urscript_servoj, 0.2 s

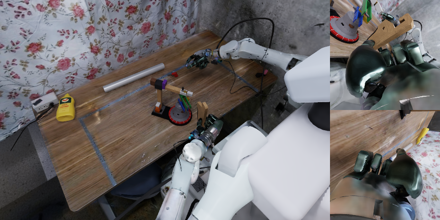R joints -36 -58 -27 -107 42 -43 4, 616 -184 165, 29 88 -37, -78 44 45, 30, tips 42 -137 243, 42 -176 243, 37 -138 147, 59 -137 142, 72 -143 123. L joints 101 70 9 -149 153 -4 18, 272 7 176, 91 -32 -26, -32 -95 5, 12, tips -29 159 228, -29 182 227, -9 153 138, 12 156 132, 27 165 118. Camera -57 482 1002, 47 -35 -81, -59 -80 0
servoj([-0.6201, -1.0081, -0.4679, -1.8685, 0.7382, -0.7501, 0.0777]) # right
rq_move(175) # right
set_thumb([0.042, -0.137, 0.243]) # right
set_index([0.042, -0.176, 0.243]) # right
set_middle([0.037, -0.138, 0.147]) # right
set_ring([0.059, -0.137, 0.142]) # right
set_little([0.072, -0.143, 0.123]) # right
servoj([1.7655, 1.2170, 0.1531, -2.5956, 2.6743, -0.0615, 0.3217]) # left
rq_move(223) # left
set_thumb([-0.029, 0.159, 0.228]) # left
set_index([-0.029, 0.182, 0.227]) # left
set_middle([-0.009, 0.153, 0.138]) # left
set_ring([0.012, 0.156, 0.132]) # left
set_little([0.027, 0.165, 0.118]) # left

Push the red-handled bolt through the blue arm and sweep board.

servoj([-0.6128, -0.9390, -0.5441, -1.8816, 0.6224, -0.8080, -0.1053]) # right
rq_move(168) # right
servoj([1.8179, 1.2139, 0.1684, -2.4756, 2.7511, 0.0631, 0.3284]) # left
rq_move(255) # left
set_index([-0.029, 0.182, 0.226]) # left
